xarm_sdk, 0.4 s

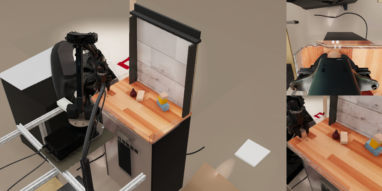R 242 173 23, 2 1 -100, 100 -2 2, 29. Camera -494 -809 975, 55 54 -63, 70 -71 0
arm.set_servo_cartesian([241.9, 172.9, 22.5, 178.7, -0.7, 89.1])
arm.set_gripper_position(439)

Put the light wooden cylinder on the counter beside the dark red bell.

arm.set_servo_cartesian([249.9, 136.8, 41.3, 178.8, -0.6, 77.8])
arm.set_gripper_position(270)
